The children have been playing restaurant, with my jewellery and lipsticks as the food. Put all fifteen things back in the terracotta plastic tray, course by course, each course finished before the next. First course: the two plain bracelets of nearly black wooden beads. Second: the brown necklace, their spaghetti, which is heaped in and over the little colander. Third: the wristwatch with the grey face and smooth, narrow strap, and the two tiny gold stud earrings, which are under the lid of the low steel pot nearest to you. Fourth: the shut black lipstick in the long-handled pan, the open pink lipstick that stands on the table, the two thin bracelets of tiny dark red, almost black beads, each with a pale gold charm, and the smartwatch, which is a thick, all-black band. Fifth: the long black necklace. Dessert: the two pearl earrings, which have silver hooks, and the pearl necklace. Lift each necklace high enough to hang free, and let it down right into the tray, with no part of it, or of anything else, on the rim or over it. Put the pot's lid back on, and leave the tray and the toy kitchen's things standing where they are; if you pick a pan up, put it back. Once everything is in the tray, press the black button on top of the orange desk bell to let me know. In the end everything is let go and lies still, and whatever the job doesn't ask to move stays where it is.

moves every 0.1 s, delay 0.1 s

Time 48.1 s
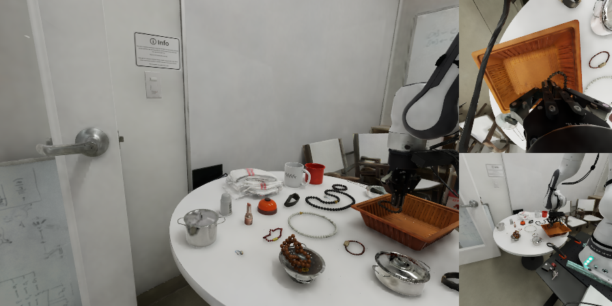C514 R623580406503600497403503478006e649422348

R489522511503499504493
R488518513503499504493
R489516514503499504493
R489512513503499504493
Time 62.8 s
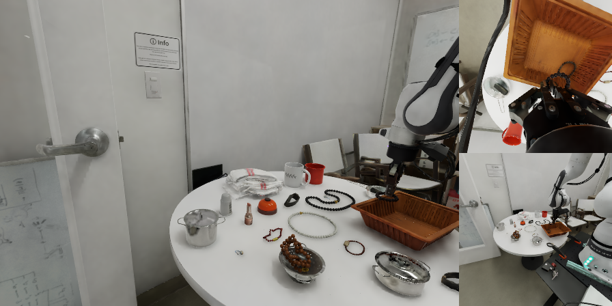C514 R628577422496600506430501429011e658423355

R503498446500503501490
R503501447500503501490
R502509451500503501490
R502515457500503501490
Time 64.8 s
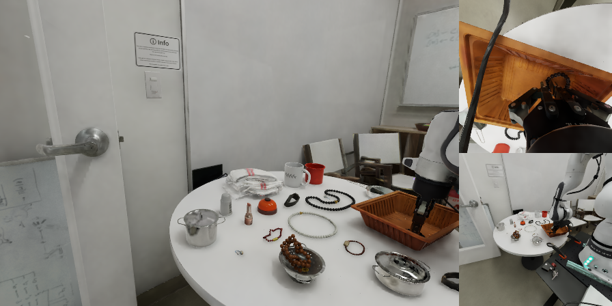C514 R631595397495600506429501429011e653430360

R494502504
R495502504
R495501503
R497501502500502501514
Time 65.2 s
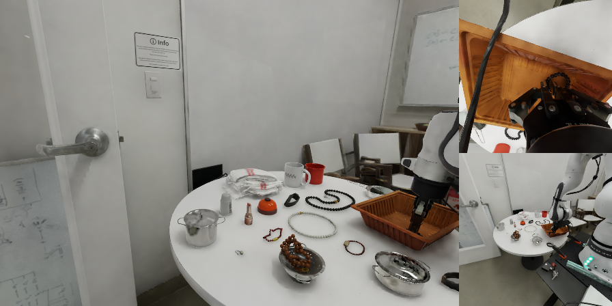C514 R630595398495600506429501430011e653431360

R499501501500501500513
R501501500500501500513
R501500500500500500506
hold
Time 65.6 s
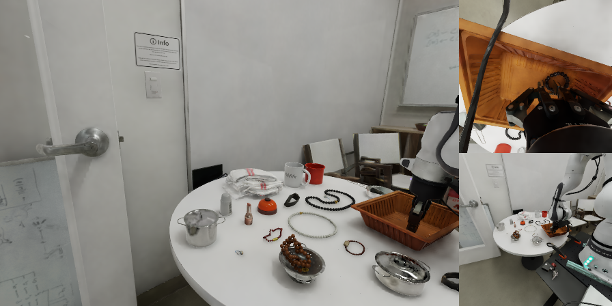C514 R630595398495600506428500431025e653431360

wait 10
R501488500
R501476500
R491460497
R483448491
R473449484498501499500
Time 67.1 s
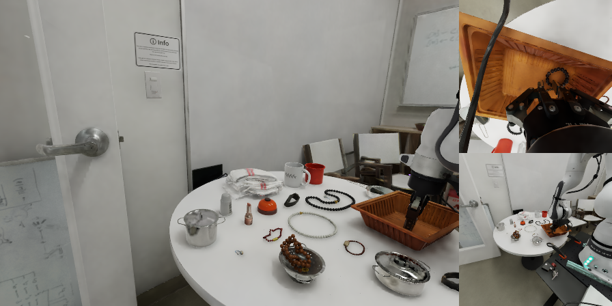C514 R629592400494600508428501431025e654429359

R466453479497503498500
R463463476497505498500
R463470476497506497500
R464476478497506497500
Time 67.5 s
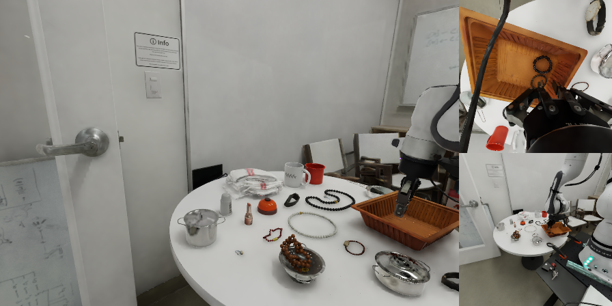C514 R616579397493600507428500431025e652420347

R464479481497507497500
R462481484497507498506
R460482486497507498506
R459484486497506498500
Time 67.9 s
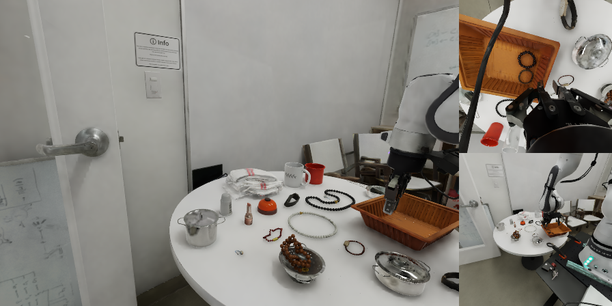C514 R604574391494600506425500434028e647417339

R458485487497506497500
R458487487497506497500
R457488487497506497500
R458489488498506497500
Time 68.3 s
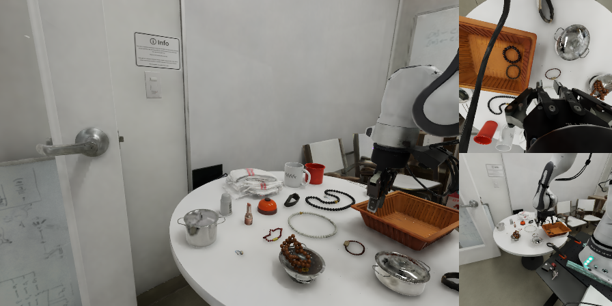C514 R591570387495600504422498438031e644417334

R458492488498506496500
R457495489498506496500
R457497490498505495500
R456499491498505495500
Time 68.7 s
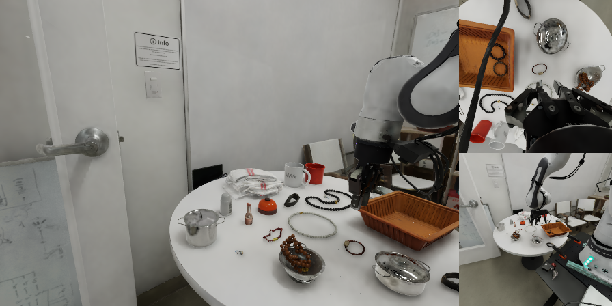C514 R577567382495600502419497442031e640417331

R456500492499505495500
R456501492499505495500
R456502491499505495500
R456504491499505495500
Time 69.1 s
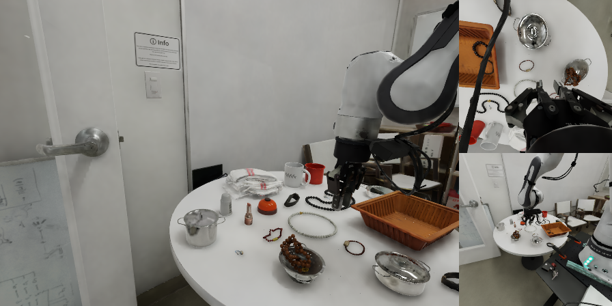C514 R563565378495600500417496445031e635420329

R455504491499505495500
R454506491500505495500
R455507491500504495500
R467507494500503495500
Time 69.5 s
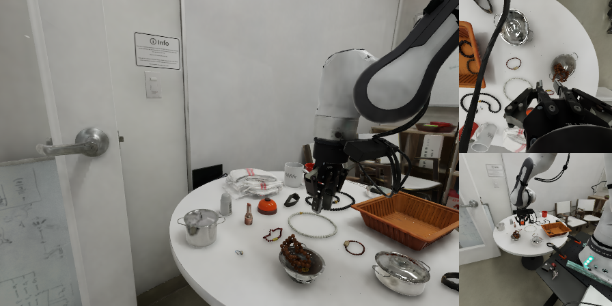C514 R550565374496600499414496448031e629425329

R472509496500502496500
R476509497501502496500
R477509496501502496500
R479508495501501496500
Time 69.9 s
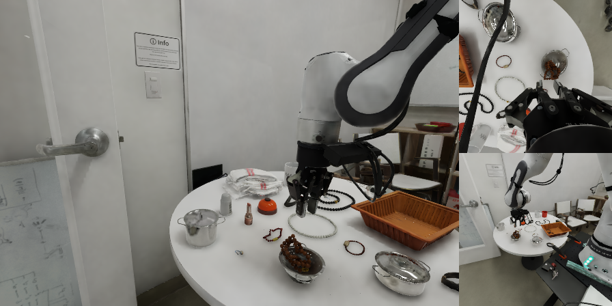C514 R541567372497600499414497450031e624429328

R483509495501501496500
R487509496501501496500
R491510497501501496500
R492509497501501496500
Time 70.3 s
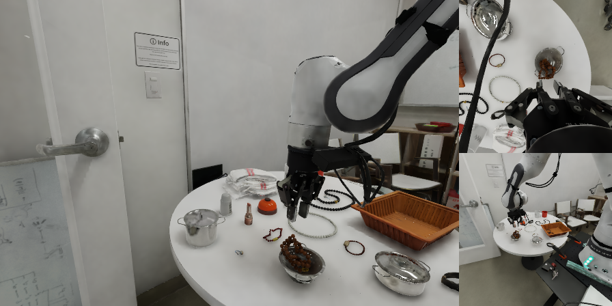C514 R536569371497600499414497450031e621433328

R493509497501501496500
R493509497501501496500
R494507496500500496500
R496505497500500496500
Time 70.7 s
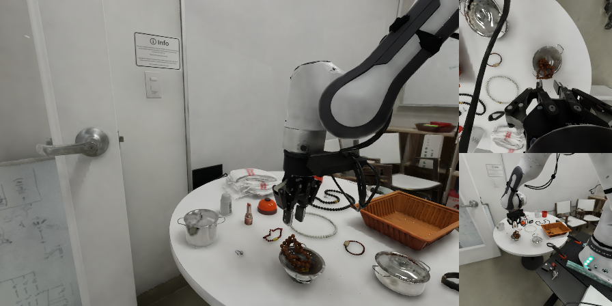C514 R534571371497600499413497450031e619435328

R497503497501500496500
R499502497501501496500
R499501497501501496500
R500501497501501496500
